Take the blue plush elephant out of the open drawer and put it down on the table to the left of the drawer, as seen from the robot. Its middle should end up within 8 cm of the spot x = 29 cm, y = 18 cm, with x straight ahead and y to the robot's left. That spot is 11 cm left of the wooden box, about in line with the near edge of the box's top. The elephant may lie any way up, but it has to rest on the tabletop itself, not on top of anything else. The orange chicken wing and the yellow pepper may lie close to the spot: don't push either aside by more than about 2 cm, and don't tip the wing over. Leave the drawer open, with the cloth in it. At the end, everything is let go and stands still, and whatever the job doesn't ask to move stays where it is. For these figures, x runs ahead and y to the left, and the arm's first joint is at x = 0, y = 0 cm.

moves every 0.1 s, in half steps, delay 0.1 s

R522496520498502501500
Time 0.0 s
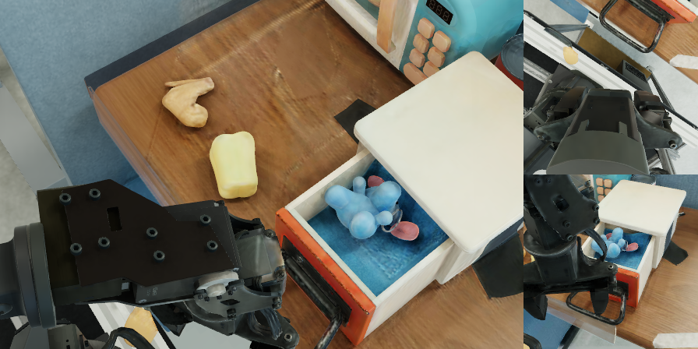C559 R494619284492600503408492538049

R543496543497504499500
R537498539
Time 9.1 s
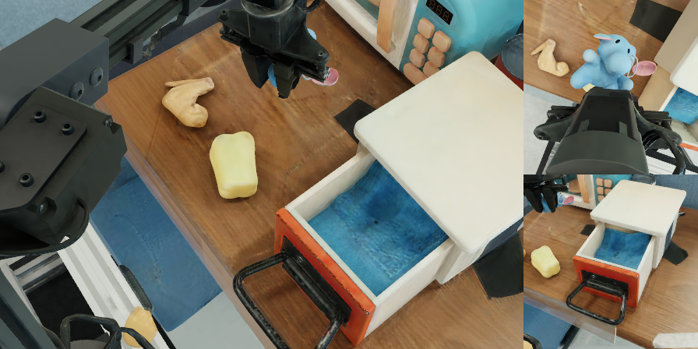C559 R504623342502600501414501551014

R499538553503500494500
R501548540503500494500
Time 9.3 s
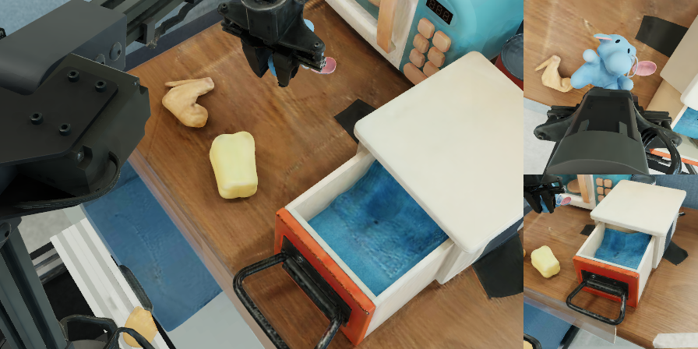C559 R504627348505600503414503551014

R501556531505500493500
R500556525504500495500
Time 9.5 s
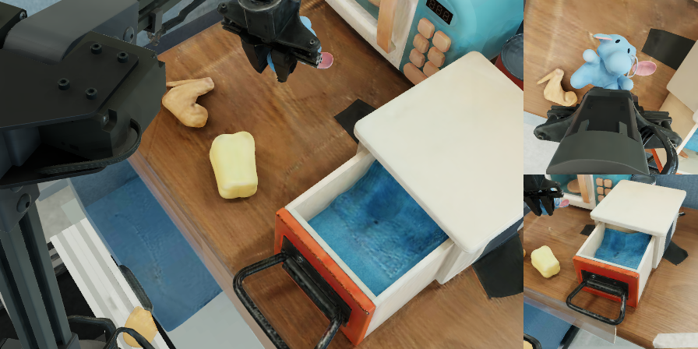C559 R505631352508600506414504551014

R498532513
R501530502501498497500
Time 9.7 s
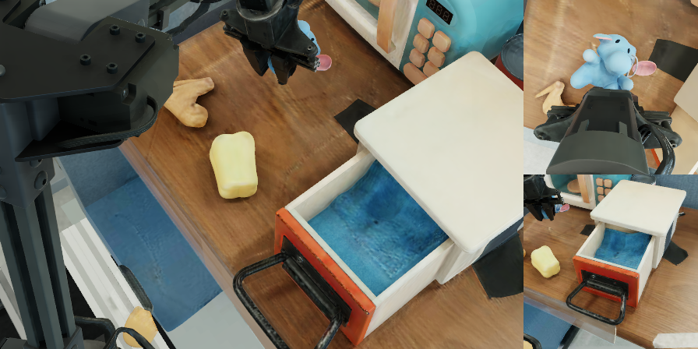C559 R505637355509599507414504551014

R503532501503500496500
R499534498501500497500
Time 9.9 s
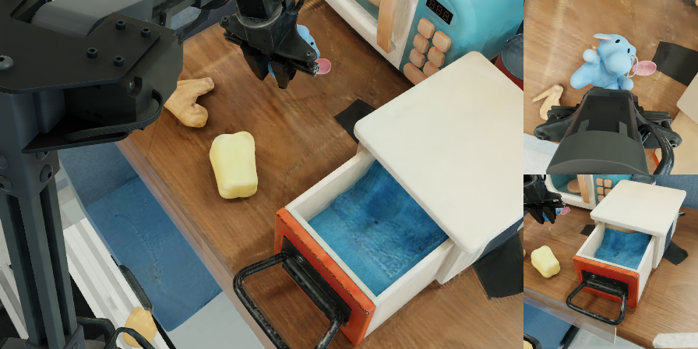C559 R505640355511599509414505551014

R500526500
R500516500501500497500
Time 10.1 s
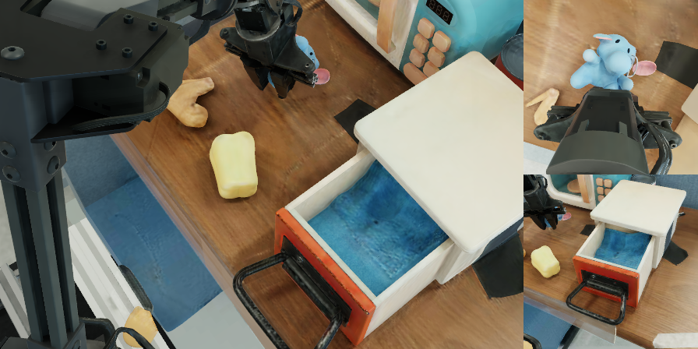C559 R505642355511599509414505550014

R502512499
R499514498
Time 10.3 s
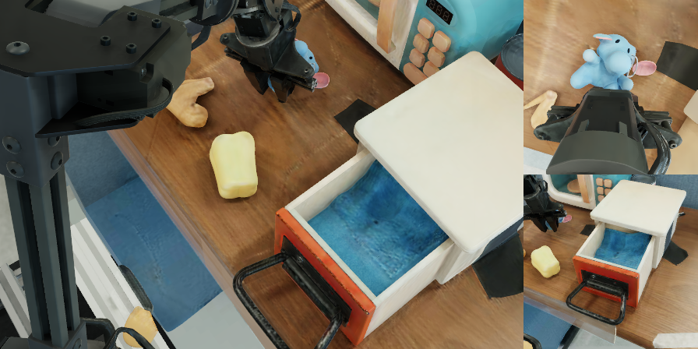C559 R505644355512599510414506551014

R499516498
R500514500
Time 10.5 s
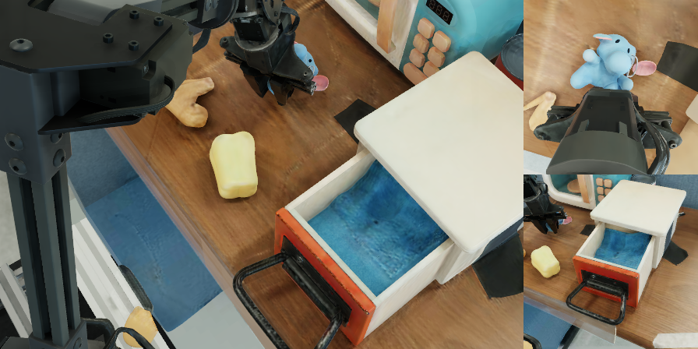C559 R505645355512599510414506551014

R502508499
R502508499
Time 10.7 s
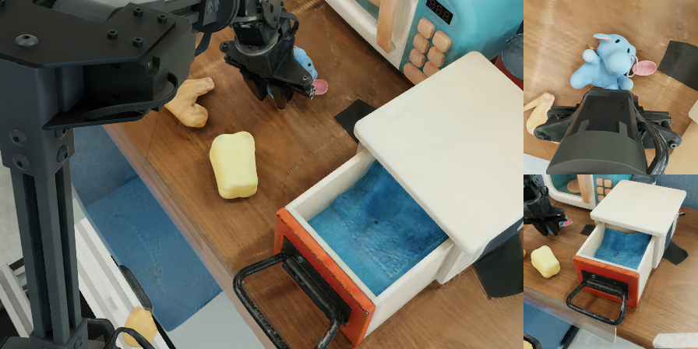C559 R505646355512599510414506550014

R500508500
R502506499
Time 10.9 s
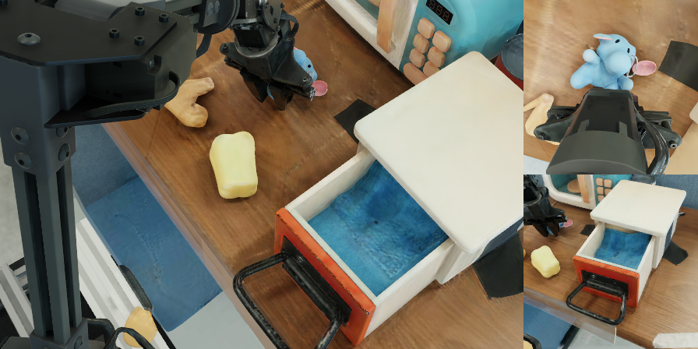C559 R505647355512599510414506550014

hold
hold
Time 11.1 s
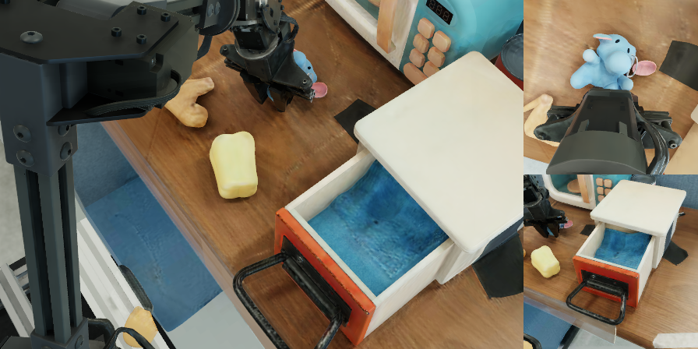C559 R505647355512599510414506550014

hold
R501500502500500500522
R500502500500500500522
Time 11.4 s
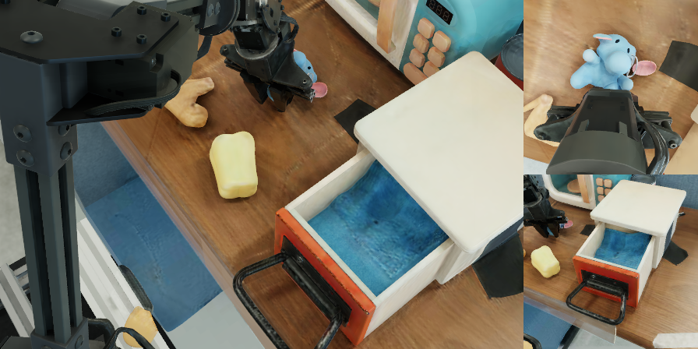C559 R505647355512599510414506550021

R502500499500500500514
hold
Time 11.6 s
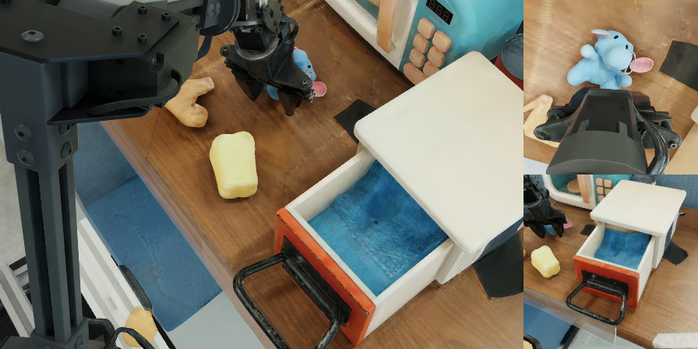C559 R505647355512599510414506550034

hold
hold
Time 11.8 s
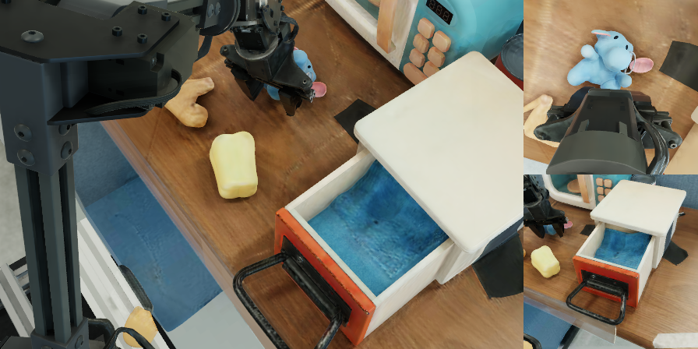C559 R505647355512599510414506550034

hold
R496476497
R495452496
R492434493500500500515
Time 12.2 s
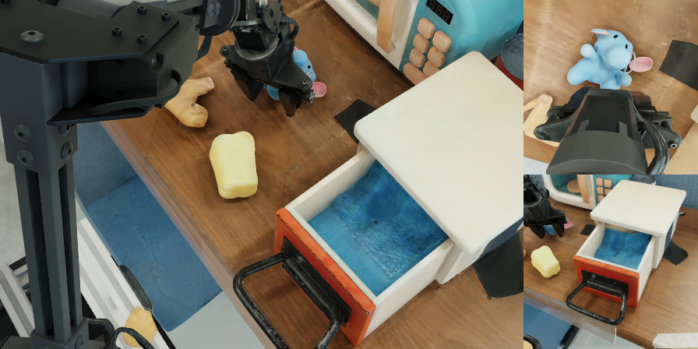C559 R505646355512599509414506550034

R488418495502500499515
R487432498500500500508
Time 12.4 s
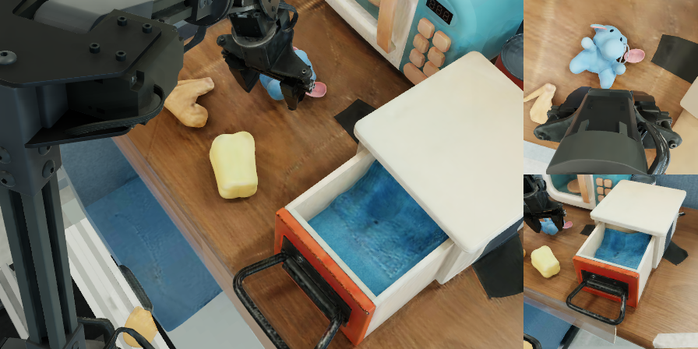C559 R504638353512599507414507551047

R489448501
R493476499
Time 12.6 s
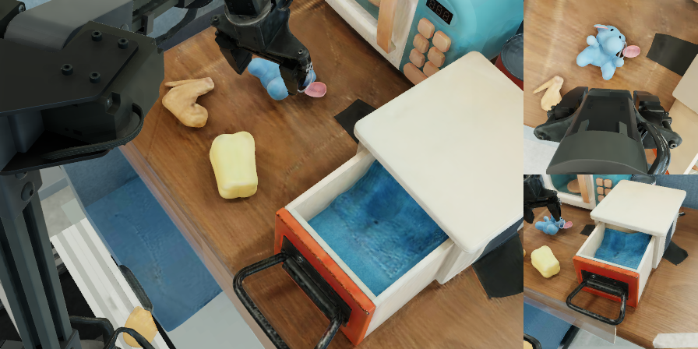C559 R503633353513599507414507551048

R496490500
R496496500
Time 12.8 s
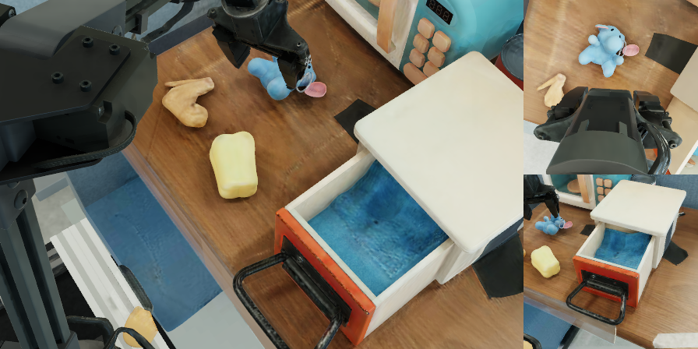C559 R503632353513599508414507551048

R498496501
R496496502
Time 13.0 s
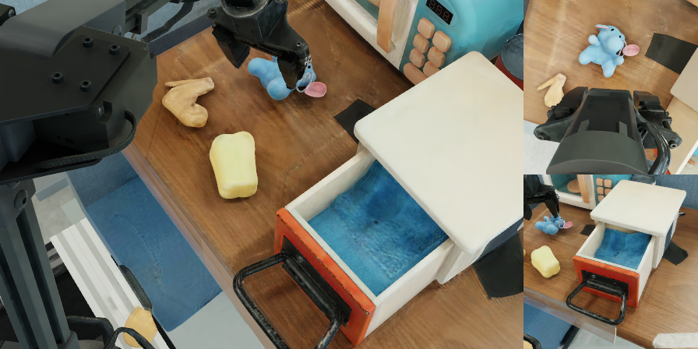C559 R503632353513599508414507551048

R496496500
R496494500
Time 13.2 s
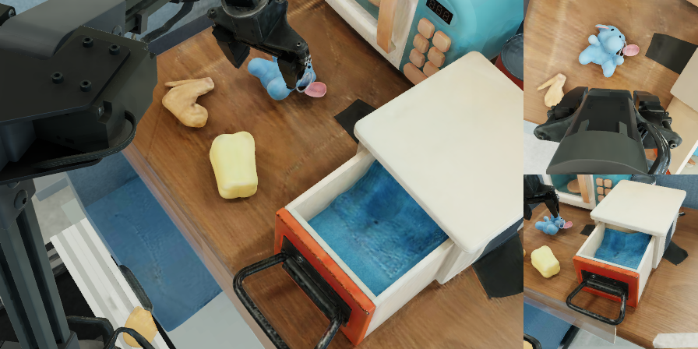C559 R503632353513599508414507551048

R498496501
R498496501
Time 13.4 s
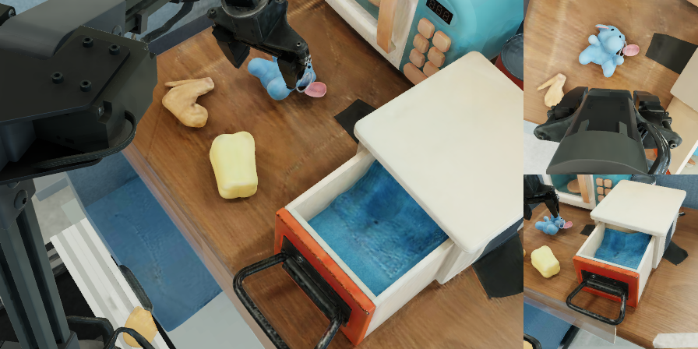C559 R503632353513599508414507551048

R496496502
R496494502
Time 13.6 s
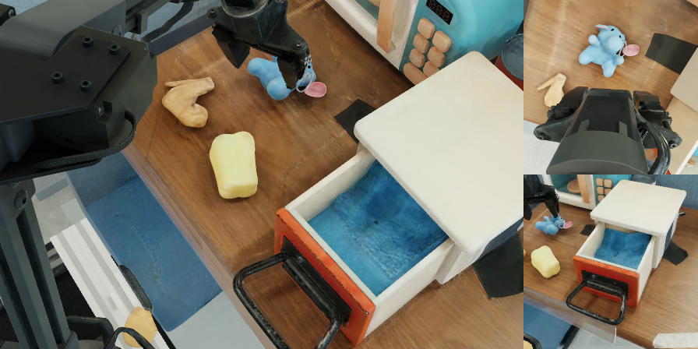C559 R503632353513599508414507551048

R497496499
R498496501
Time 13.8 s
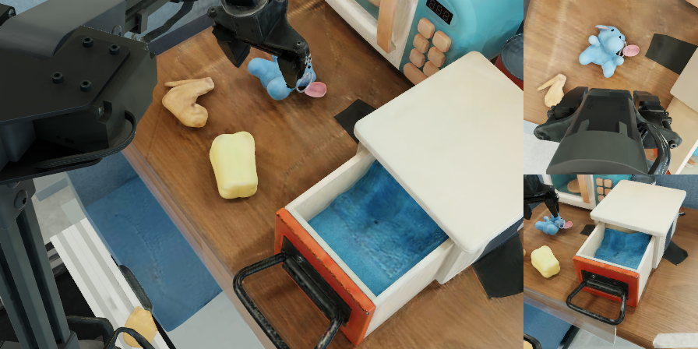C559 R503632353513599508414507551048

R496496500
R496496500
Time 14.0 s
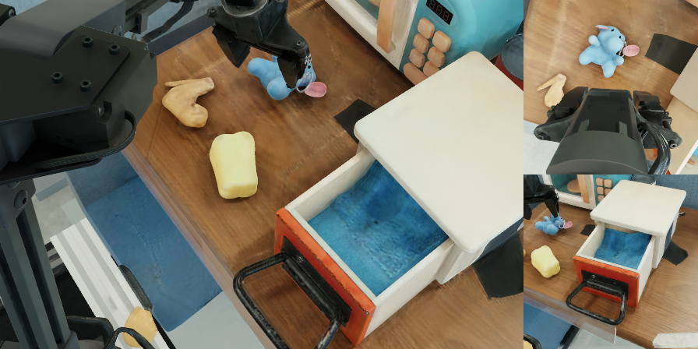C559 R503632353513599508414507551048

R498496501
R496496500
R496496500
R498496501
R496496500
R496496500
R496496500
R496496500
done
